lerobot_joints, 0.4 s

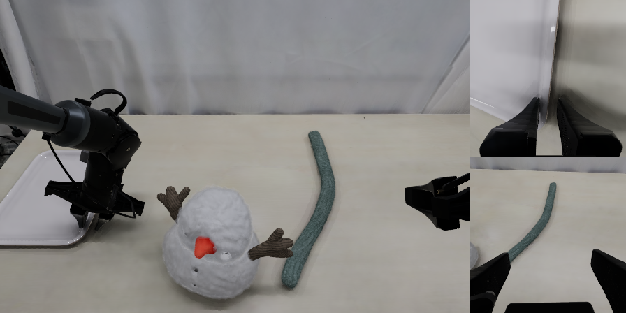R joints -7 48 -31 23 35 -31, 250 -287 226, 72 12 -68, 16 -99 0, 93. L joints -22 124 -73 25 58 -40, 349 258 17, -4 40 -91, 5 -91 -41, 20. Camera 5 -3 494, 75 -3 -66, -1 -100 3
{"right_j1.pos": -7.3, "right_j2.pos": 47.9, "right_j3.pos": -31.0, "right_j4.pos": 23.2, "right_j5.pos": 34.9, "right_j6.pos": -30.6, "right_grip.pos": 93, "left_j1.pos": -21.9, "left_j2.pos": 123.8, "left_j3.pos": -72.7, "left_j4.pos": 25.0, "left_j5.pos": 58.0, "left_j6.pos": -40.2, "left_grip.pos": 20}

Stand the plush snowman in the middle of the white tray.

{"right_j1.pos": -7.3, "right_j2.pos": 47.9, "right_j3.pos": -31.0, "right_j4.pos": 23.2, "right_j5.pos": 34.9, "right_j6.pos": -30.6, "right_grip.pos": 92, "left_j1.pos": -23.3, "left_j2.pos": 119.7, "left_j3.pos": -74.4, "left_j4.pos": 22.7, "left_j5.pos": 62.9, "left_j6.pos": -36.4, "left_grip.pos": 47}
